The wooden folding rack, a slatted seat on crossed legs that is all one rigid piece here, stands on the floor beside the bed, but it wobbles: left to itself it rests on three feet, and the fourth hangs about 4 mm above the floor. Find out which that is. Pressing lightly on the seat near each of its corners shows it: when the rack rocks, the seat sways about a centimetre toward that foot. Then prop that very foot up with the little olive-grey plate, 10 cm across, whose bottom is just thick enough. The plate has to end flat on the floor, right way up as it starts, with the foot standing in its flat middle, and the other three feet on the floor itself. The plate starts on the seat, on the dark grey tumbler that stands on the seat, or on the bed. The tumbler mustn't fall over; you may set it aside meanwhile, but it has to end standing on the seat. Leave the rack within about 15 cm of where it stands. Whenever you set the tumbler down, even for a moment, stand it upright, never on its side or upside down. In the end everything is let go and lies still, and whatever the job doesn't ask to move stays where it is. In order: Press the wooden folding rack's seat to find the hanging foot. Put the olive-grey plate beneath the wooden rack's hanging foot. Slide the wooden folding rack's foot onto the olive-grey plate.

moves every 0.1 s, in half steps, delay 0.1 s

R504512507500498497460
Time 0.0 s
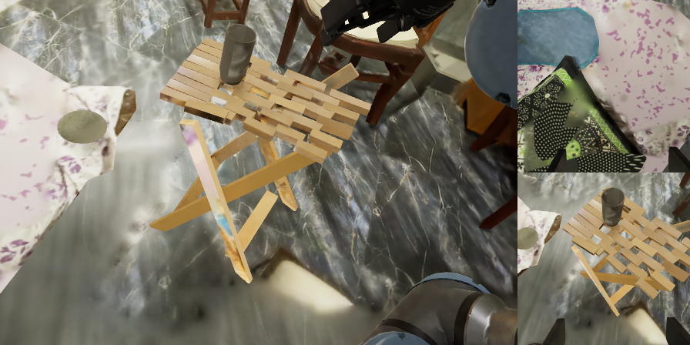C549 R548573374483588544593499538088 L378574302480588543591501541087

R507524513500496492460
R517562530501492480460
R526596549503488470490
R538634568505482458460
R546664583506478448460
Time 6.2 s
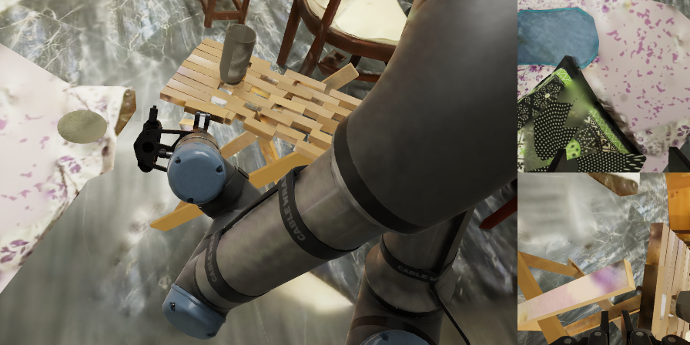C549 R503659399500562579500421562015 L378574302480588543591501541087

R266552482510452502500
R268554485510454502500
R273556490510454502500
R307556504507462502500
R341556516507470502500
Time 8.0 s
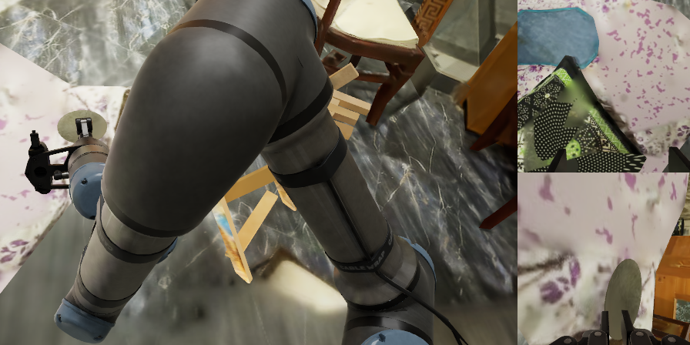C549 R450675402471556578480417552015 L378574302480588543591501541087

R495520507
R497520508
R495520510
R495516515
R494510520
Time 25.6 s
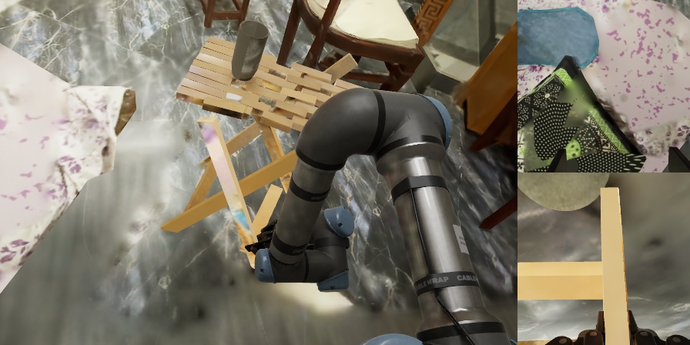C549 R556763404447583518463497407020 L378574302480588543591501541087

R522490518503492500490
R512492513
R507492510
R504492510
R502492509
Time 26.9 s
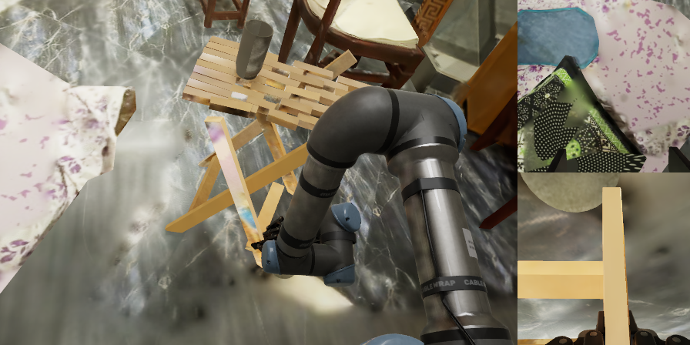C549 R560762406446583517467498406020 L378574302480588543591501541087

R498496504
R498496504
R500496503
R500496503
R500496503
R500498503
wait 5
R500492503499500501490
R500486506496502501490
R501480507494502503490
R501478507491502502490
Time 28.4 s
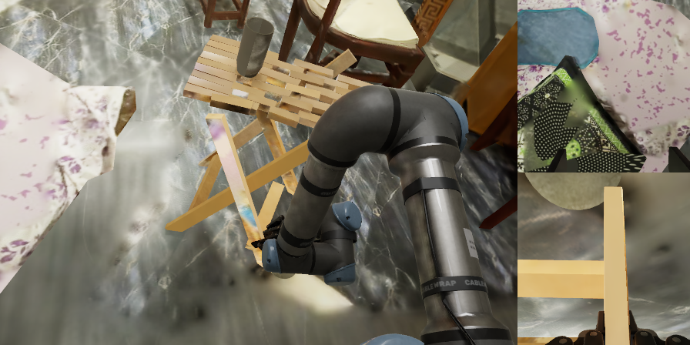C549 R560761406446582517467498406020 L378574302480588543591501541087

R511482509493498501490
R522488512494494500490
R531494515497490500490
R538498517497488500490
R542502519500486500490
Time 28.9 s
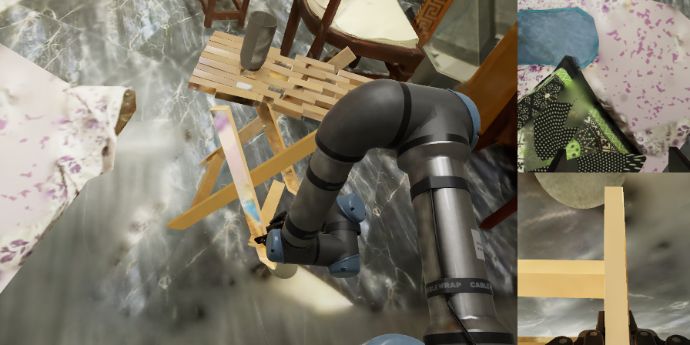C549 R562759408445582514469495405020 L378574302480588543591501541087

R543506517500486500490
R542510516503486500490
R540512514503486500490
R529510511503490500490
R520506506501494499490
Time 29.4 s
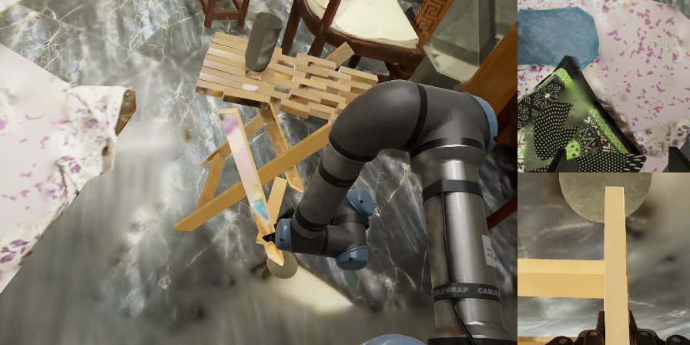C549 R568759411444582510476496403020 L378574302480588543591501541087

R510504502
R504504499
R503504497
R503502497
hold
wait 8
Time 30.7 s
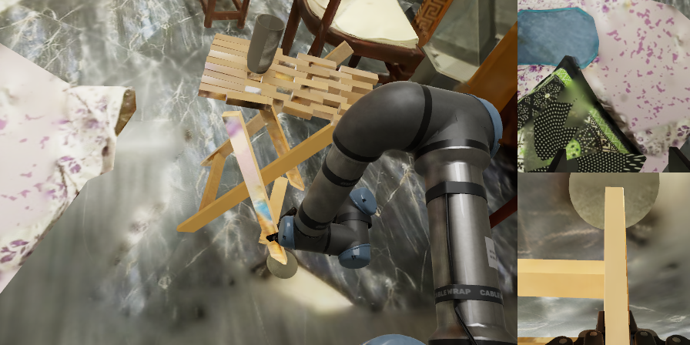C549 R570760412445583510477496403020 L378574302480588543591501541087

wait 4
R499508499503500500490
R499516496506500500490
R499522493508500500490
R499530490510498499490
R499528490510498499490
R498524491508498500490
R499518493506500500490
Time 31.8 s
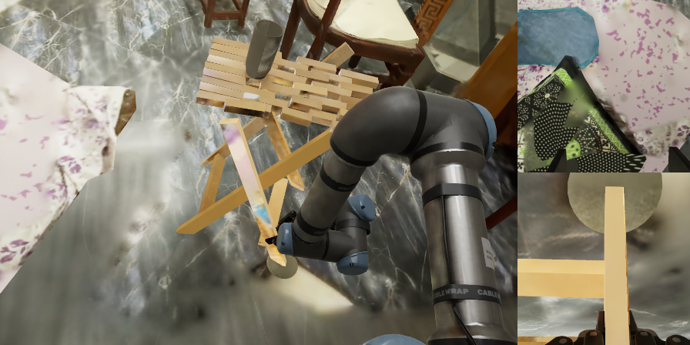C549 R570763411445582513478500403020 L378574302480588543591501541087

R499512496
R497508497
R499506499
R499504499
R499504499
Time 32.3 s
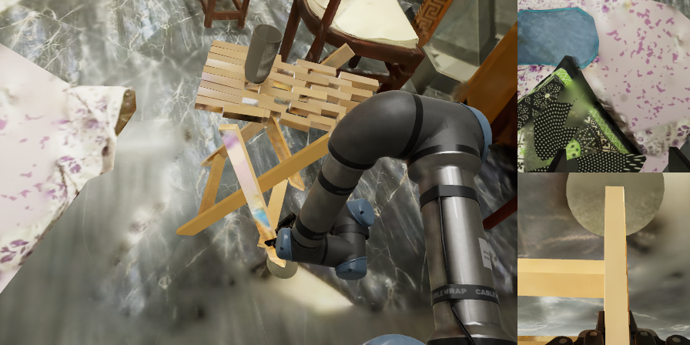C549 R570764410445582514477502403020 L378574302480588543591501541087

hold
hold
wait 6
R500500500500498500540
R500500500500500500540
R500500500500500500540
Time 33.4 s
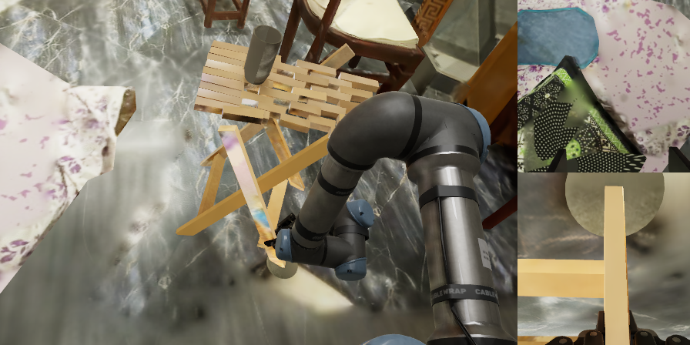C549 R570765410444582515477502403020 L378574302480588543591501541087

R500500500500500500540
R501500499500500500537
R501500499499500499523
R501500499499500499508
hold
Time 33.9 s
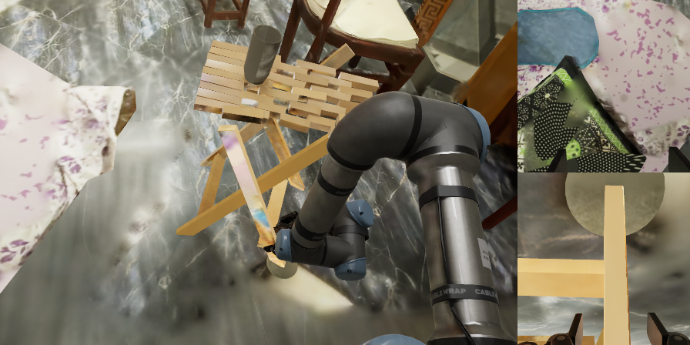C549 R569765410444582515478502403060 L378574302480588543591501541087

hold
hold
hold
hold
R501496504
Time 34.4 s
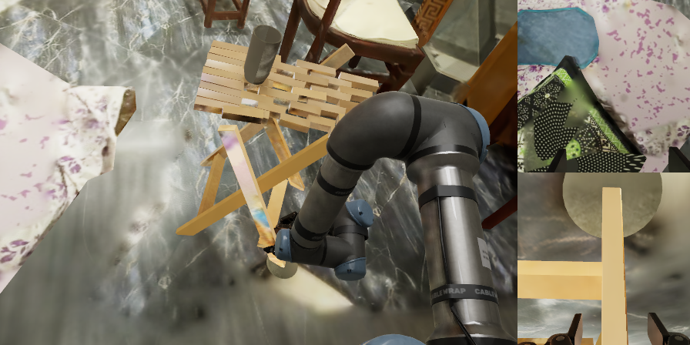C549 R569765410445582514478501403061 L378574302480588543591501541087

hold
R508488500
R514478498
R533452491
R550428486
R563406483
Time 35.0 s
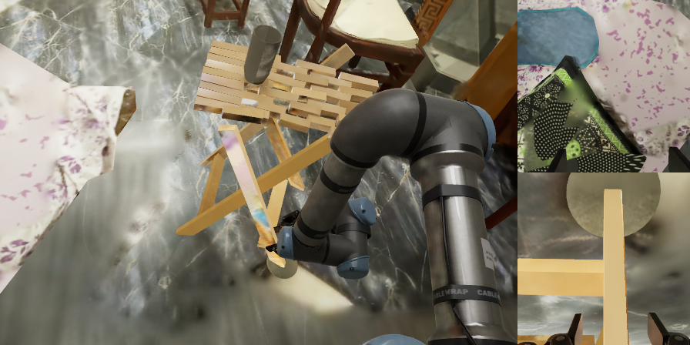C549 R571762410445582514478501403061 L378574302480588543591501541087

R573394482
R564404484
R554420485
R537446490
R523468492
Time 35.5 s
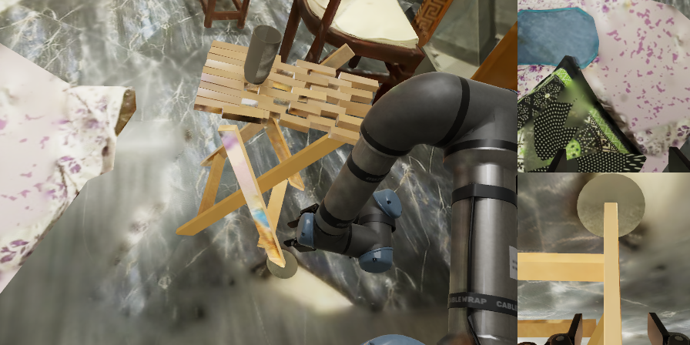C549 R580748407445582514478501403061 L378574302480588543591501541087

R513482496
R506492497
R503496500
hold
hold
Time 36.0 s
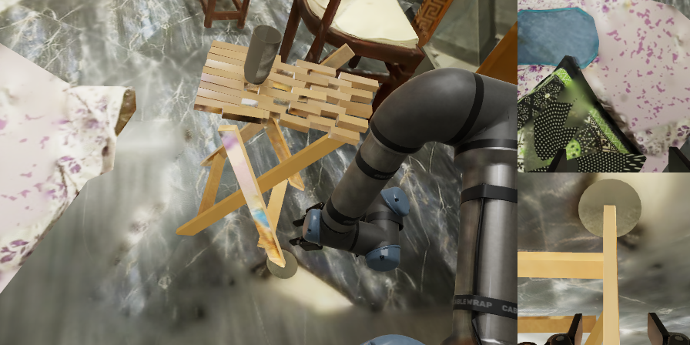C549 R583745407445582514478501403061 L378574302480588543591501541087

hold
hold
hold
hold
hold
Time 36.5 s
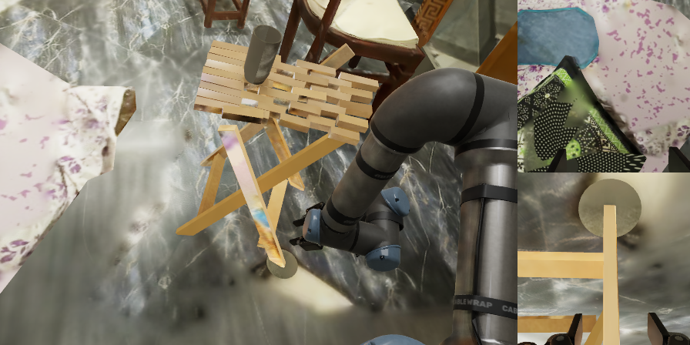C549 R583745407445582514478502403061 L378574302480588543591501541087

hold
hold
hold
hold
hold
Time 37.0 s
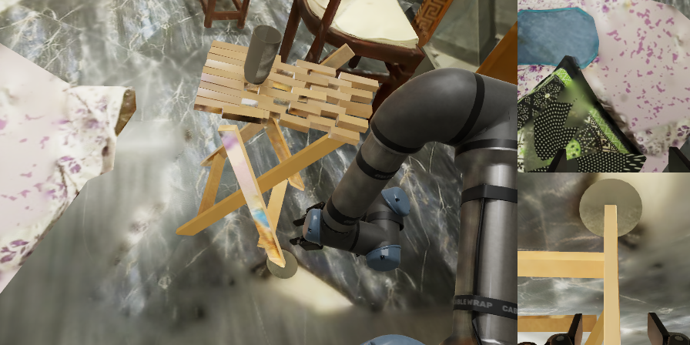C549 R583745407445582514478502403061 L378574302480588543591501541087

done
